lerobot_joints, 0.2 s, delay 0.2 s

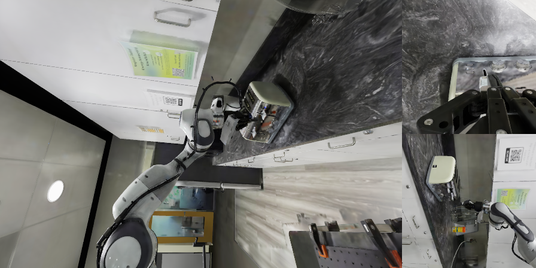R joints 5 14 -6 -114 5 138 -19, 637 0 199, 16 3 -99, -24 97 -1, 0. Camera 199 -518 534, 53 84 -14, 1 -17 -99
{"j1.pos": 5.3, "j2.pos": 14.4, "j3.pos": -6.1, "j4.pos": -114.5, "j5.pos": 4.7, "j6.pos": 137.8, "j7.pos": -18.6, "grip.pos": 0}

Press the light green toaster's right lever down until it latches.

{"j1.pos": 4.7, "j2.pos": 18.6, "j3.pos": -5.1, "j4.pos": -109.2, "j5.pos": 6.2, "j6.pos": 136.7, "j7.pos": -21.1, "grip.pos": 0}
